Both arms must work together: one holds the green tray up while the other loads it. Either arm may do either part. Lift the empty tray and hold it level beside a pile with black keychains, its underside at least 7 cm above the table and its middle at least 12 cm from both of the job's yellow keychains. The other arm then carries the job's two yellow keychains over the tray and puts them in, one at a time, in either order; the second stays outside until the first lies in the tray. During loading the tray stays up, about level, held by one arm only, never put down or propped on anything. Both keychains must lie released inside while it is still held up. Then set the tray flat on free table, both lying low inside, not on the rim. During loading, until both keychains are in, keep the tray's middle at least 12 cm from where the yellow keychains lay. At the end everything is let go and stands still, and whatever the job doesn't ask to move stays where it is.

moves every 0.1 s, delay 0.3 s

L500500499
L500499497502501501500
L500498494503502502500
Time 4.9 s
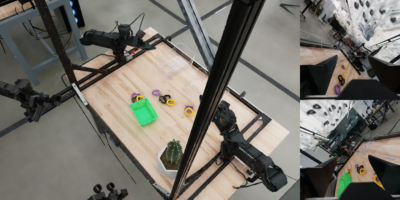C556 R569751426462499592562574527081 L505746514590491458466425443081

L500495491505503503500
L500495487507504505500
L501495483509505505500
L502495479511506505500
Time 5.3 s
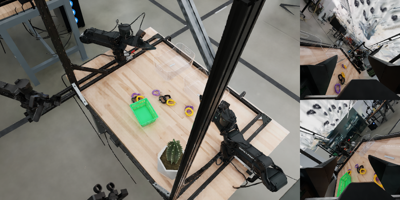C556 R569751426462499592562574527081 L505745512590494456467426442081

L502496475512508506500
L503496471514509506500
L504498467516509505500
L503500462518510504500
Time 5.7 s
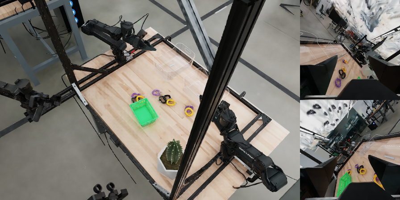C556 R569751426462499592562574527081 L506743505586507449467432435081

L502502457519511504500
L501505452520512503500
L498509449520513502500
L495514446521514501500
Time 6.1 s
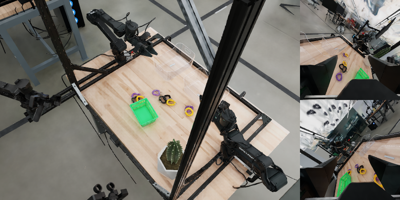C556 R569751426462499592562574527081 L507743491577526442462445425081

L491517443521515499500
L486521442521515498500
L481526443521515497500
L478528445521515496500
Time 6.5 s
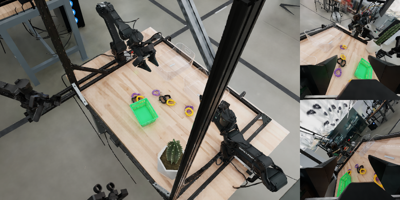C556 R569751426462499592562574527081 L506749469564547439449467420081

L474531448520515496500
L472532452518515495500
L471533457517514495500
L470533463515513495500
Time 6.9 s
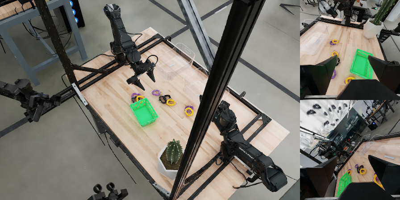C556 R569751426462499592562574527081 L498760447554562443431493428081

L472530469513512495500
L475527476511510495500
L479521481509508496500
L484516487506506497500
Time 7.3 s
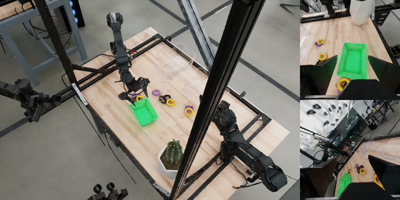C556 R569751426462499592562574527081 L486774430547571448419513443081

L490509492503504498500
L496504497
hold
hold
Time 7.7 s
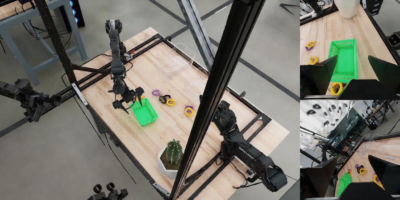C556 R569751426462499592562574527081 L478782424545574451414522454081

hold
hold
R497495502499499497500 L499501501500500500482
R494490504499499494500 L498502502500500500482
R493487505499499493500 L497504503500500500488
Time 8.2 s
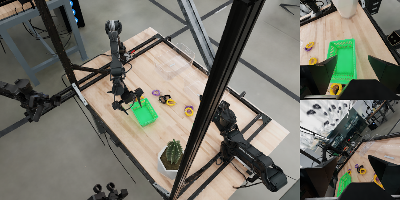C556 R569751426462499592562574527081 L477783423546574451414523455081

R493488505499498493500 L497505503
R495490505499498495500 L498504502
R493491505498498494500 L497503502500500501492
R492492506497498492500 L497504503500500501492
